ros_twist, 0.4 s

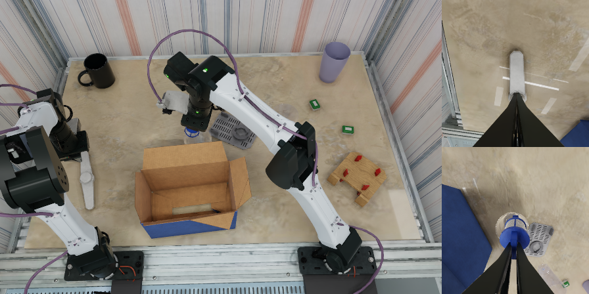R 343 64 173, 17 18 -97, 96 -27 12, 8. L 300 415 61, 0 2 -100, 26 -97 -2, 0. Camera -169 -2 936, 50 0 -87, -2 -100 -1

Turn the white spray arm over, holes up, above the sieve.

right_twist: {linear: {x: -0.007, y: -0.005, z: -0.062}, angular: {x: -0.14, y: 0.12, z: 0.00}}
right_gripper: {position: 0.000}
left_twist: {linear: {x: 0.000, y: 0.002, z: -0.001}, angular: {x: 0.00, y: 0.00, z: 0.00}}
left_gripper: {position: 0.056}
